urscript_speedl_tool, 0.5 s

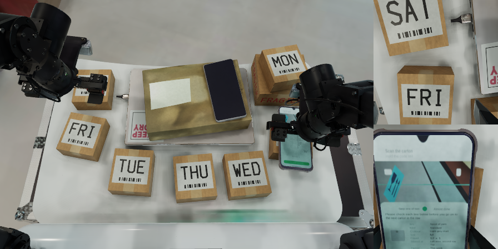R 257 642 267, 1 98 18, 99 1 -11, 74. L -240 562 329, 3 98 19, 99 -1 -12, 87. Camera 704, 0 91 42, 100 0 0

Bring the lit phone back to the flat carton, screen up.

speedl(in_tool([0.015, -0.015, -0.069, 0.00, 0.00, 0.00]), a=5) # right
rq_move(82) # right
speedl(in_tool([0.000, 0.000, 0.000, 0.00, 0.00, 0.00]), a=5) # left
rq_move(1) # left
